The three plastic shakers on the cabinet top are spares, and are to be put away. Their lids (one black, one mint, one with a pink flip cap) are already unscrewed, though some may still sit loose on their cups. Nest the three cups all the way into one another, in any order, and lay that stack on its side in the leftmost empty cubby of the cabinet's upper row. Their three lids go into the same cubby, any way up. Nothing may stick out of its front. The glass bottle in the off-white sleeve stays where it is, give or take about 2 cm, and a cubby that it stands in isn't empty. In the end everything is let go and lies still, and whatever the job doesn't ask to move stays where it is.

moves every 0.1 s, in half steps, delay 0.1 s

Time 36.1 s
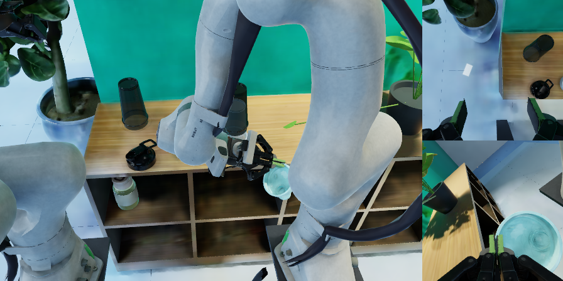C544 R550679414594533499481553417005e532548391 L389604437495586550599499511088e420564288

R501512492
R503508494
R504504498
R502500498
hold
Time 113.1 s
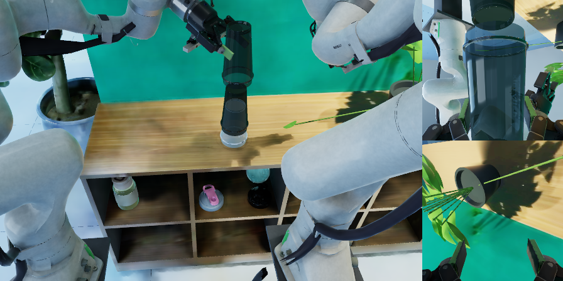C544 R609632471560574530422562503087e584541341 L521620463572544446560500580074e383587420

hold
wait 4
L504516496498500504490
L507530493499500506490
L507554493499500506490
L508576495
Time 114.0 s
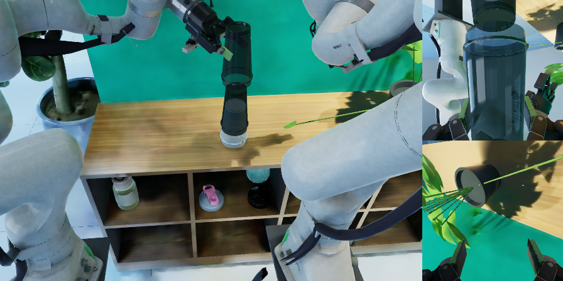C544 R609632471560574530422562503087e584541341 L521621463571545446560501580074e383587420

L508590499
L506596501
L506596501e509524513
L506594501e509524513
L508570501
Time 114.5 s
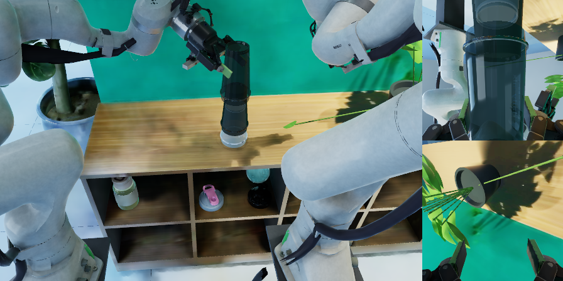C544 R609632471560574530422562503087e584541341 L520636463571545446559503581074e383590421

L508560499
L508552499
L506552499
L506550499
L506546497
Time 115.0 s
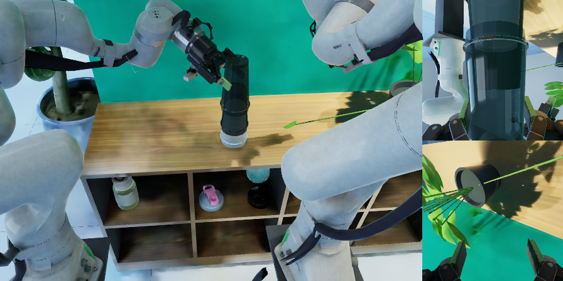C544 R609632471560574530422562503087e584541341 L521646463571545446559503581074e384592422

L506542497
L506538497
L504532498
L504532498
L504534498
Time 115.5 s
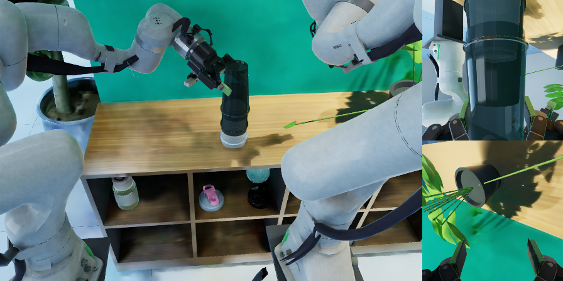C544 R609632471560574530422562503087e584541341 L521650463572544446559503581074e384594423

L504538498504502504490
L504534498504502502490
L504528498504502502490
L504524498506504501490e510500503
L504520498506504503490e510498503
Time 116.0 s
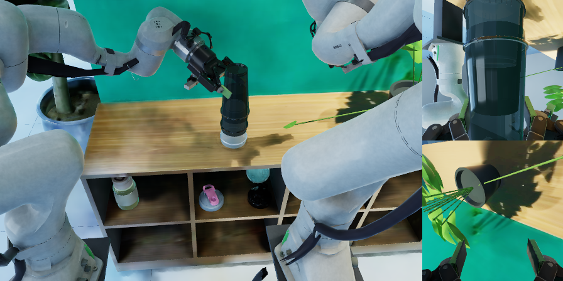C544 R609632471560574530422562503087e584541341 L521652463572544446558503581074e384595423

L504518498506504503490
L504516498504502504490
L504516500504502504490
L502514500
L500510500
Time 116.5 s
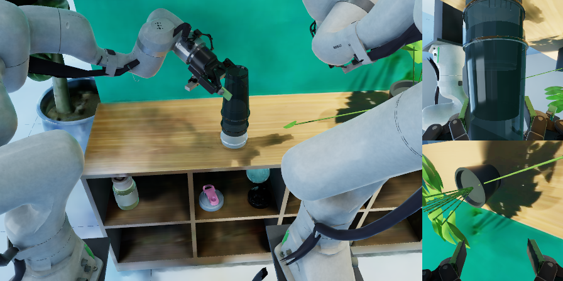C544 R609632471560574530422562503087e584541341 L521654462572544446559503581074e384595423

L498508502
L498508502
L498506502
L498506502
L498506504
L498506504
L498506504
L498504504
L498504504
L498504504
L498504504e490526503
L498504504e480554506
L498504504e473582509
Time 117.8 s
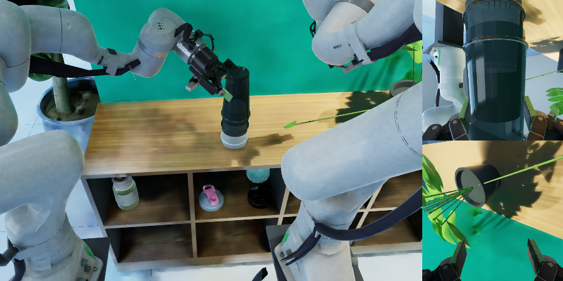C544 R609632471560574530422562503087e584541341 L522654462570548446560502580074e384597424

L496502504e467610509
L496502504493498493490e463632508
L496500504491496491490e466644505
L496500504489496489490e472648501
L496500504489496489490e480636498
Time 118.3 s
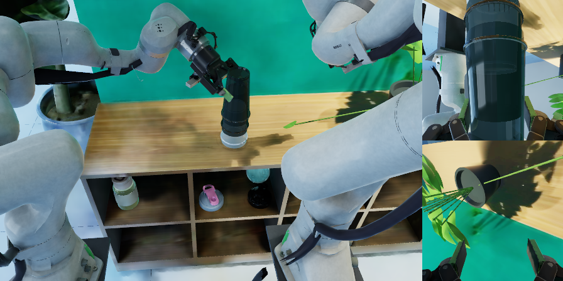C544 R609632471560574530422562503087e584541341 L522655462567552447561501579074e382607425

L496500504489496489490
L498500504489496491490
L498500502491496493490
L496500502493498495490
L496500502494498497490
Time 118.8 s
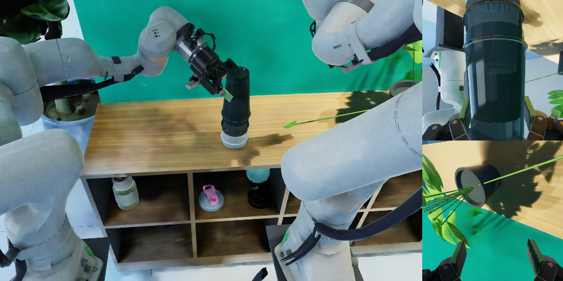C544 R609632471560574530422562503087e584541341 L522655462569548447561501580074e380619425

L496500502494498497490
L496500502494498497490
L496500502494498497490
L496500502494498497490
L496500502494498497490
L496500502494498497490
L496500502494498497490
L496500502494498497490
L493498491499498494490
L490498479505498491490
L482496458517500486490e443496473
L476494438526500481490e422482463
L468494419536504478490
L459496407544506480490
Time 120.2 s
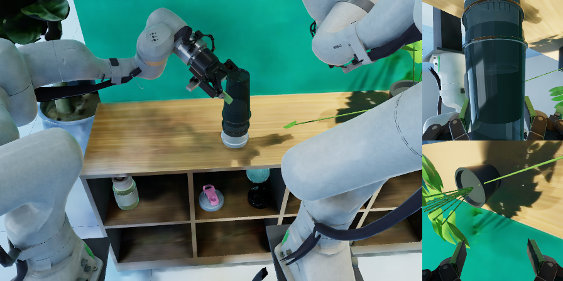C544 R609632471560574530422562503087e584541341 L521654457572549451560490579074e374618422

L457502404548510481490e408452442
L455506404549512483490e416446444
L457514406549514487490
L457520410549514491490
L459526411550516493490
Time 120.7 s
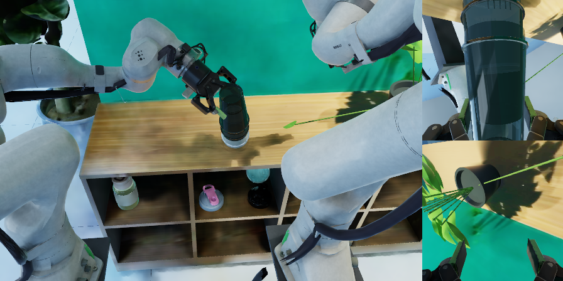C544 R609632471560574530422562503087e584541341 L517655442575554462563460566074e362613415

L458530416548518495490e453442452
L460536419548518497490e462434455
L461540423550518501490
L461544429551518505490
L462546435551516509490
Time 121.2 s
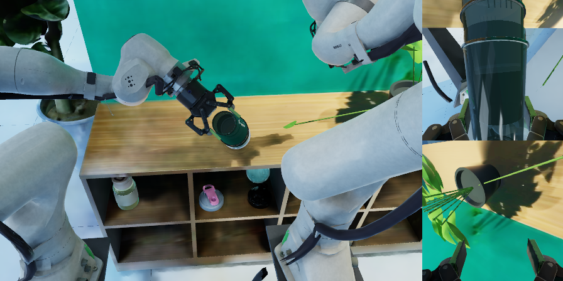C544 R609632471560574530422562503087e584541341 L514662427573561471567438541074e357606409

L464548443549516511490
L465548449549514513490
L468550455550514515490
L474550458550512517490
L482548462548508522490
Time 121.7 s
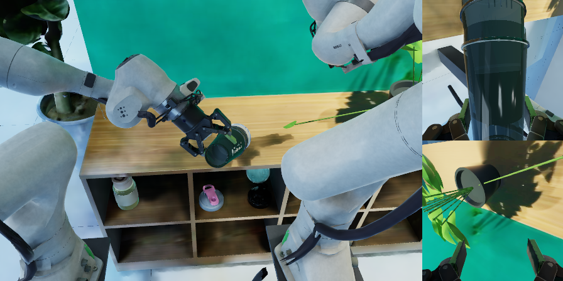C544 R609632471560574530422562503087e584541341 L510673416568571485573432509074e362591408

L489546465548506524490
L493544469549504526490e617376501
L498542476549504527490e585426504
L507536485549500526490
L511526493544498520490
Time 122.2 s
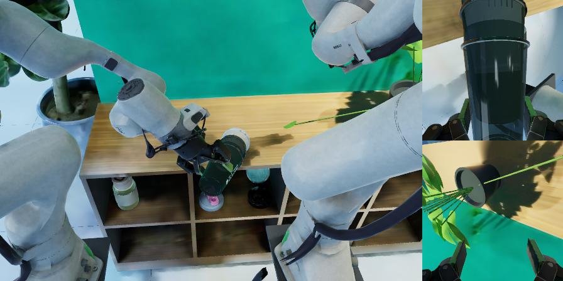C544 R609632471560574530422562503087e584541341 L507686408555583506582447480074e378574410

L514508497531494511490
L516494495531494509490
L518488494535494511490
L518480494527494505490
L521472490531494507490
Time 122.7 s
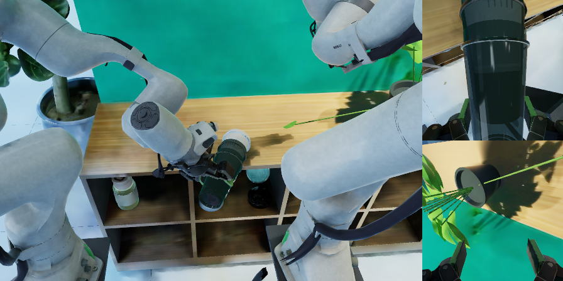C544 R609632471560574530422562503087e584541341 L507692407546586522587461469074e385572412

L522466494535492509490
L518460498539490512490
L518456496539490512490
L516456496535490513490
L510458499531490513490
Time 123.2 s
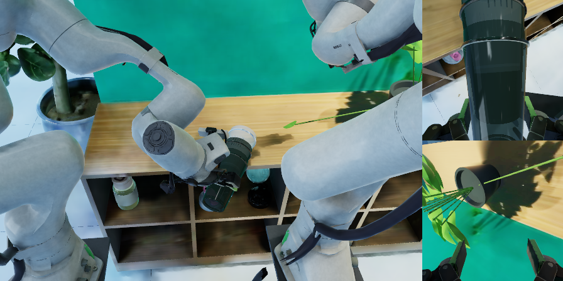C544 R609632471560574530422562503087e584541341 L509690405539584538589476461074e394568412

L506462503521488508490
L505468506512488503490
L501472508508488499490
L501474508504488498490
L503476506502488496490
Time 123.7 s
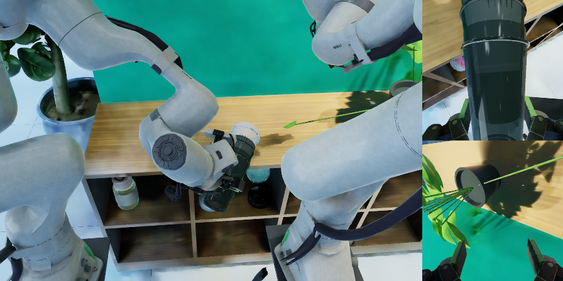C544 R609632471560574530422562503087e584541341 L510688404534582546590486459074e403561408

L504476504502488496490
L505476506504490496490
L503480506504494496490
L500488504
L496496502
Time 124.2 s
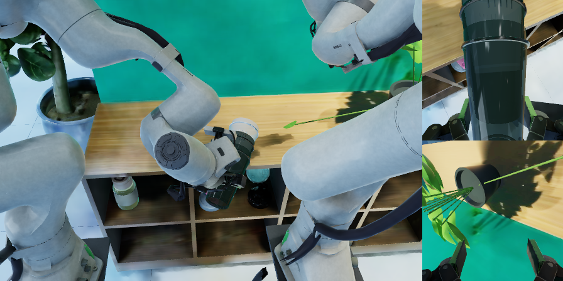C544 R609632471560574530422562503087e584541341 L511685405533581549592485463074e403560407

L496502498
L498502498
hold
hold
hold
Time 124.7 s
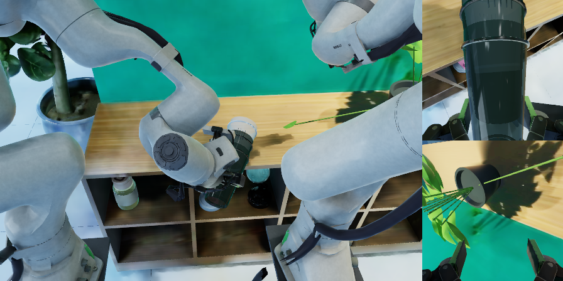C544 R609632471560574530422562503087e584541341 L510685405533580550592485463074e404559406

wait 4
L499514490508504501490
L494528482516508504490
L487550473531516509490
L485564465541522510490
L482574462547526512490
L482574460551530513490
L482574463549534513490
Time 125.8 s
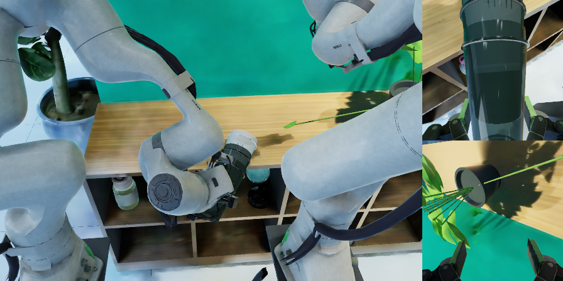C544 R609632471560574530422562503087e584541341 L505696400531574560589500454074e417562408

L482574463545538512490
L487556473533530509490
L485566469525524508490
L483578467519520508490
L478594462519518508490
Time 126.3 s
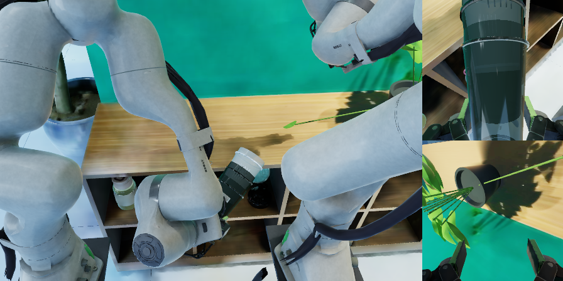C544 R609632471560574530422562503087e584541341 L502707394539559571578520441074e443570407

L483584465513514507490
L488592459509510505490
L492596459504506504490
L492604461504504504490
L489590465504504504490
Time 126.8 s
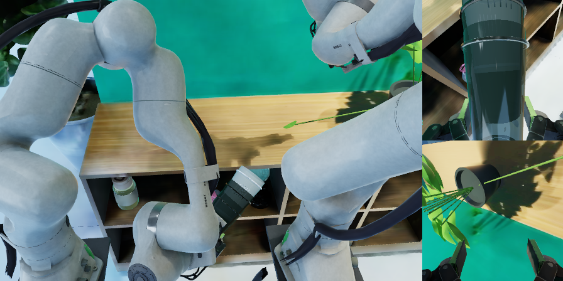C544 R609632471560574530422562503087e584541341 L501719390540557572575525439074e455583408

L491598473502498502490
L494602480498494502490
L497610488496490500490
L493592493498492502490
L497588510496488502490
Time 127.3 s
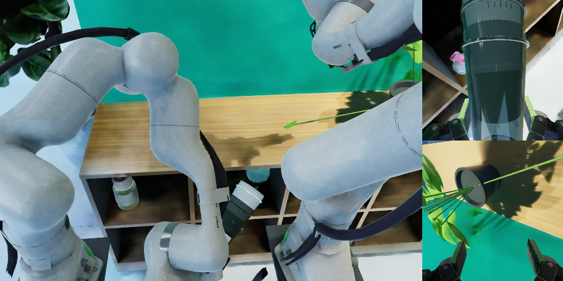C544 R609632471560574530422562503087e584541341 L504734387536558573579523443074e463599409

L501584528496484500490
L506584544492480501490
L498572538494486503490e477566528
L494568547492484503490e465560535
L491564551490482503490
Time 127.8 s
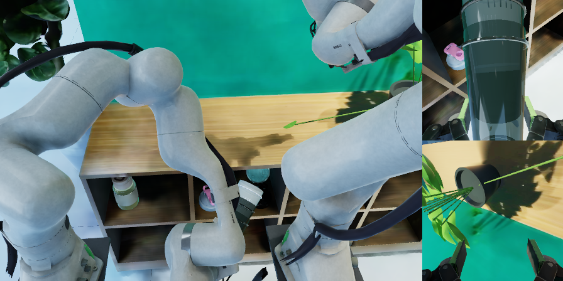C544 R609632471560574530422562503087e584541341 L510744396527560575588517455074e461608413

L497564557486480503490
L496556543490486503490
L498554544488484501490
L498556544486484499490
L502558546484482498490
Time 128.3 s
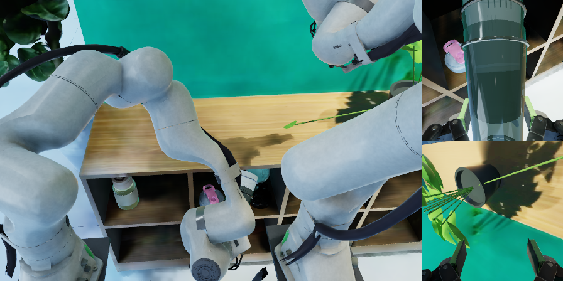C544 R609632471560574530422562503087e584541341 L515749409519564574594510467074e455612418

L503560554479478494490e441554534
L501560556475476488490e433556537
L491556535479482492490
L489556529479484490490
L490556523479484488490
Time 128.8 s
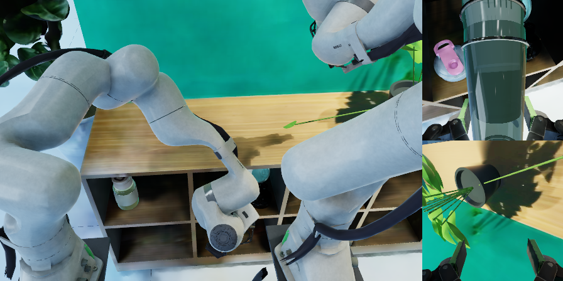C544 R609632471560574530422562503087e584541341 L520753426514572568599495484074e445615423

L496560522479486488490
L496560522481488488490
L491560513485492493490
L488562501490496497490
L485562491492498499490
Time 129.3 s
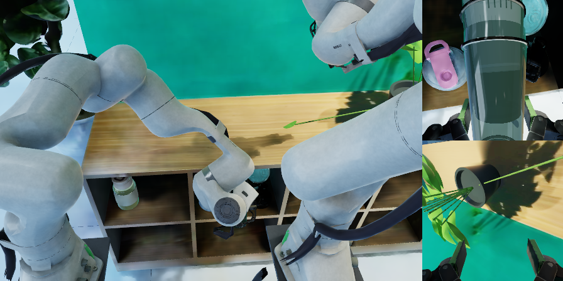C544 R609632471560574530422562503087e584541341 L523755436515577562599485496074e438618426

L486562483494502501490
L486560479494504503490
L484556477496504504490
L480554476496506504490
L478554476499506506490
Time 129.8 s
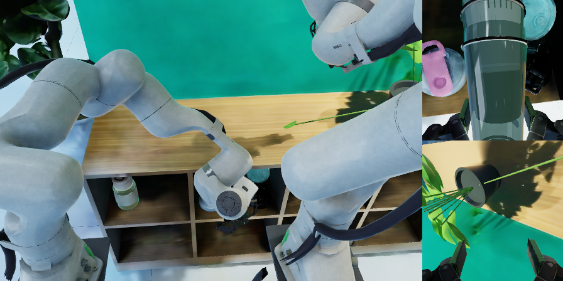C544 R609632471560574530422562503087e584541341 L524758440514579560598481501074e436621427

L476556476499508506490e506530495
L476556476499508506490e508528495
L475554472499510506490
L475552468499510508490
L474548464501510508490
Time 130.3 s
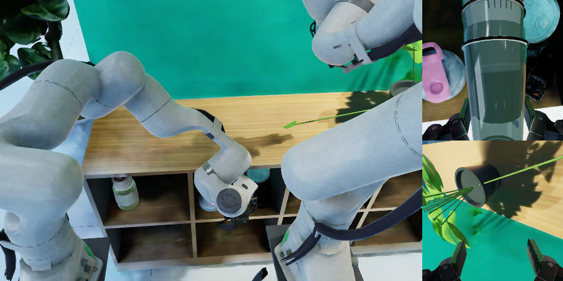C544 R609632471560574530422562503087e584541341 L525760443515579559598480502074e436623427

L474548462501510508490
L474548460501510508514
L474546460501510508514
L478540464501508508514
L486526475501506506508
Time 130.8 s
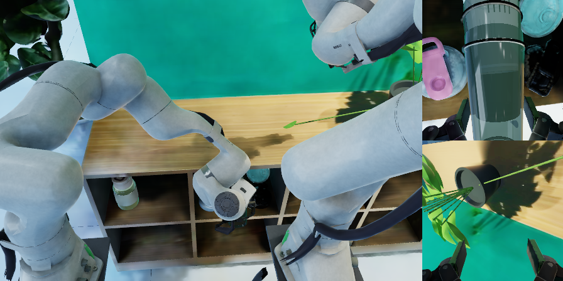C544 R609632471560574530422562503087e584541341 L523764440515580558598482499088e437624426

L489514487
L492504497
L494500503
L496498502
L496498502
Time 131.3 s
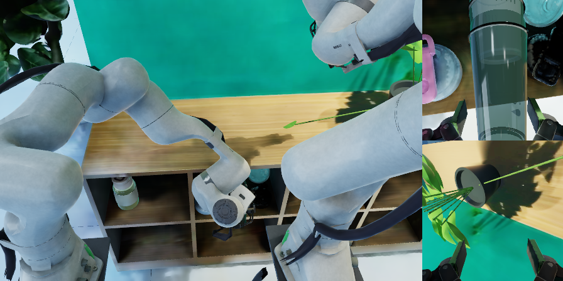C544 R609632471560574530422562503087e584541341 L522766438514580559599484498087e438626426

hold
hold
hold
hold
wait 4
L500500496
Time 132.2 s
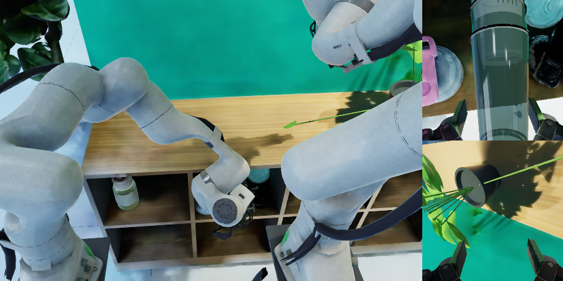C544 R609632471560574530422562503087e584541341 L521766439514580559599484498087e437626426

L502500496
L502500496
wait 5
L496482484
L495464468
L495452444504504500500
L491444431510508501500
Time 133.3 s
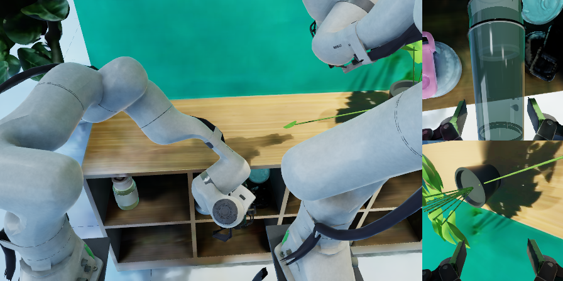C544 R609632471560574530422562503087e584541341 L522765435515580558599484497087e437625426

L490452439510508501500
L498468436516512500500e524480494
L504482441520514498500e535494487
L508490453520512496500
L510508459520514494500
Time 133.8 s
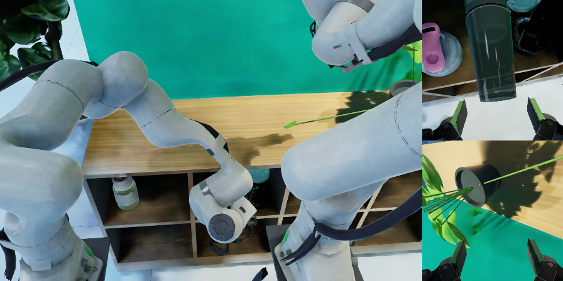C544 R609632471560574530422562503087e584541341 L521759422517578561598487488087e439622426

L511522469520514494500
L508528479518510494500
L507532485516508495500
L509530491513506493500
L510530497511506493500
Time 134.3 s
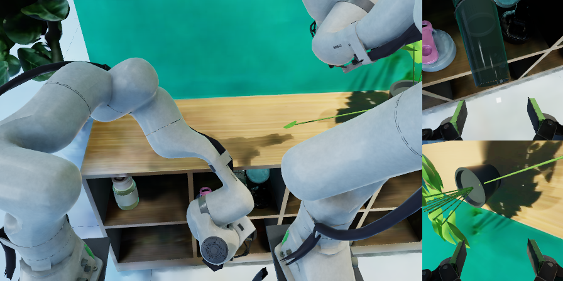C544 R609632471560574530422562503087e584541341 L522761415523572565597489477087e445624423

L510528501509504493500e542512478
L512528503509504493500e544510476
L514528503511504493500
L518526502511506491500
L516522504509504491500
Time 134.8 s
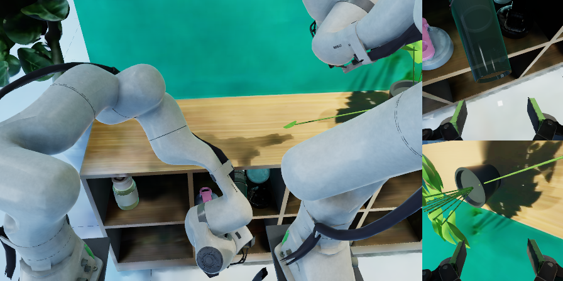C544 R609632471560574530422562503087e584541341 L521765414526570567596491473087e448626421

L513518505507500491500
L511514507505498491500e525508486
L511512509505498491500e521506486
L511510509505498491500
L513510507503498492460
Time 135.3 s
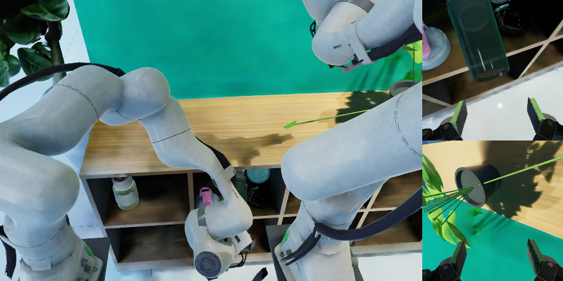C544 R609632471560574530422562503087e584541341 L522766414527568568595491471087e451626420

L511508505503498494460
L508506503502500496460
L504504502502500498460
L500502500500500500471
L498502500500500500478
